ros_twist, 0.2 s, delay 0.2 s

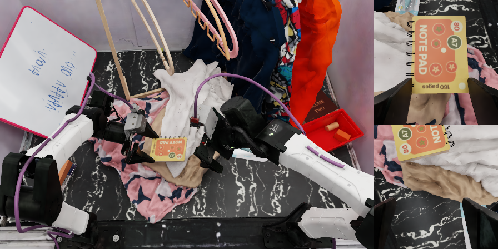R 204 -45 180, 26 68 -69, 94 -35 2, 91. L 231 112 143, -11 -93 -35, -99 10 4, 75. Camera -173 8 957, 51 0 -86, -2 -100 -1

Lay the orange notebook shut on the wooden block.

right_twist: {linear: {x: 0.005, y: -0.132, z: -0.023}, angular: {x: -0.16, y: 0.03, z: -0.20}}
right_gripper: {position: 0.091}
left_twist: {linear: {x: 0.008, y: 0.101, z: 0.005}, angular: {x: 0.06, y: -0.03, z: 0.40}}
left_gripper: {position: 0.062}
